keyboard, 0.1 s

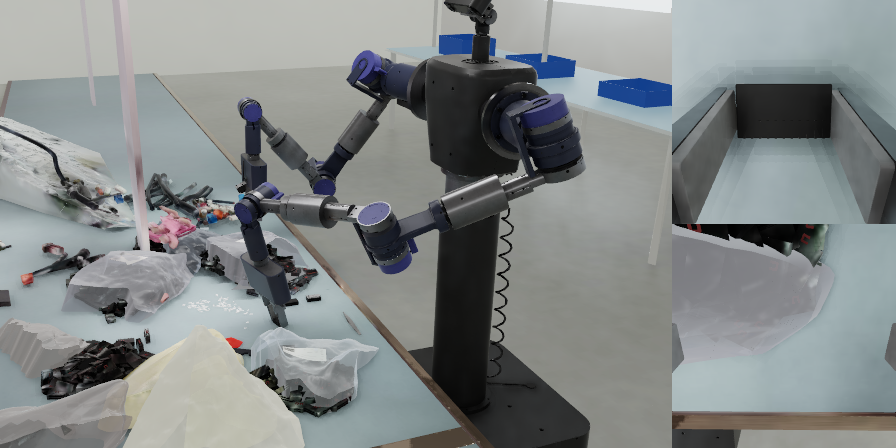R -249 760 2189, -1 100 -1, -35 0 94, 90. L -143 868 1688, 21 97 15, 56 0 -83, 39. Camera 883, 0 34 94, 100 0 0

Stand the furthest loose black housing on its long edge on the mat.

L> r4 q1 x4
